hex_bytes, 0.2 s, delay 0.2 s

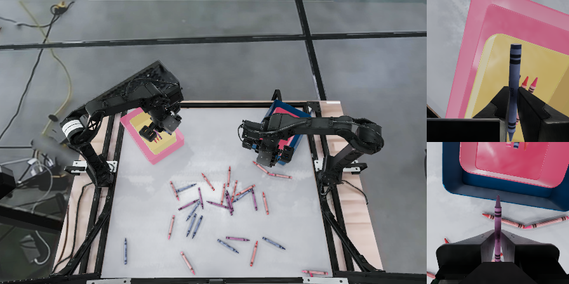R 205 934 377, 1 100 0, 93 -1 -38, 7. L -209 928 489, -1 100 0, -57 -1 -82, 7. Camera 1036, 0 91 42, 100 0 0

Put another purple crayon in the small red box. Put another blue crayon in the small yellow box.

A907F57E27FE80089CFFF7718119907FC805837FFF
